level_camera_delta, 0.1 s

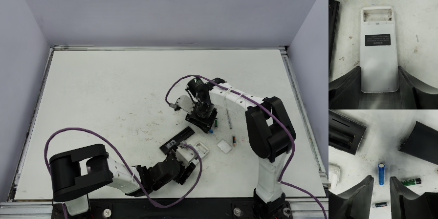R 166 922 472, -7 100 3, 41 0 91, 23. L 76 928 324, 66 47 59, 67 0 -75, 54. Camera 947, 0 86 51, 100 0 0

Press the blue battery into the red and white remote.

R503511498497501498501 L482523492496502511467
